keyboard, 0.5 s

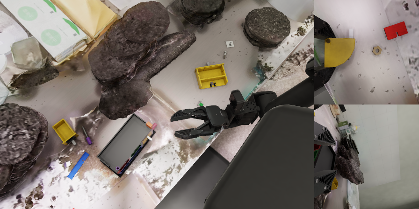R 57 741 176, -98 -8 -20, -22 25 94, 49. L -213 928 -246, -6 97 23, 95 -1 30, 52. Camera 946, 0 95 31, 100 0 0

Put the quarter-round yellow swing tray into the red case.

R> a52 r5 s11 L> d8 r64 w16 i2 q1 l4 x41
